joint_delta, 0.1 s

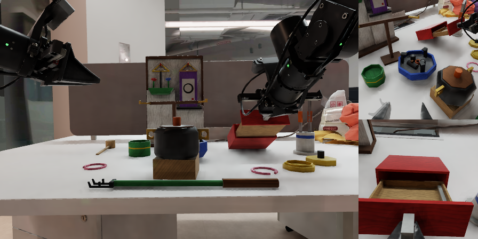R joints 14 107 57 24 11 6, 508 -209 112, 89 2 -45, 2 -100 0, 10. L joints -6 76 33 25 34 13, 366 160 180, 70 -67 -26, -69 -72 0, 28. Camera -32 -14 118, 100 3 -3, 3 -100 -2

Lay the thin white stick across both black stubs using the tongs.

R498530465514498507490 L500500500500500500501
